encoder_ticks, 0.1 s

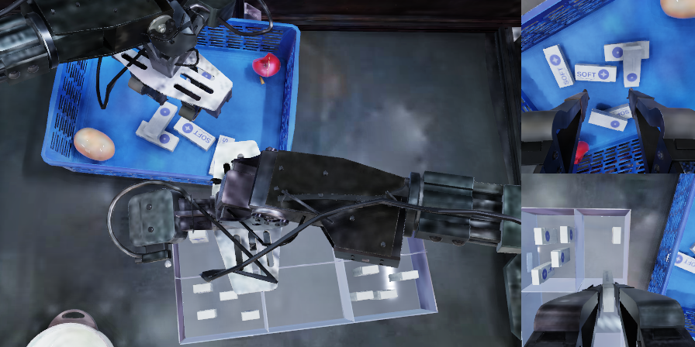R joints -12 19 -6 3 67 -19, 81 4 137, -2 16 -99, 99 12 0, 8. L joints 35 26 -6 -2 69 -24, 257 81 87, -2 -2 -100, 52 85 -3, 39. Camera 1 0 729, 24 -4 -97, -1 -100 4
1917,2261,1980,2082,2815,1836,8,2451,2346,1976,2026,2837,1779,39

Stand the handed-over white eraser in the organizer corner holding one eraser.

1917,2265,1991,2081,2809,1833,0,2453,2346,1978,2026,2837,1780,40
